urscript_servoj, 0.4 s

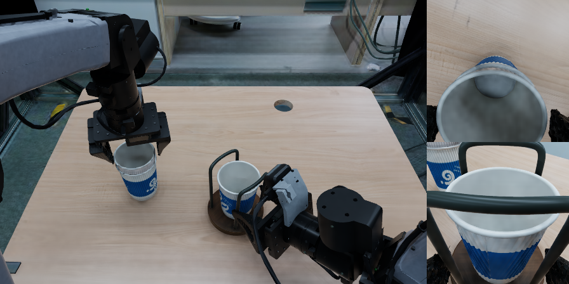R joints 54 110 28 64 8 3, 279 24 67, 68 67 -30, 70 -71 1, 71. L joints -14 104 84 -64 -4 -28, 355 234 113, 13 3 -99, 24 -97 0, 83. Camera -55 86 554, 70 1 -71, 1 -100 0
servoj([0.9378, 1.9131, 0.4924, 1.1199, 0.1414, 0.0475]) # right
rq_move(61) # right
servoj([-0.2457, 1.8140, 1.4744, -1.1119, -0.0620, -0.4928]) # left
rq_move(29) # left

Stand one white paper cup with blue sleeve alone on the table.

rq_move(107) # right
rq_move(56) # left
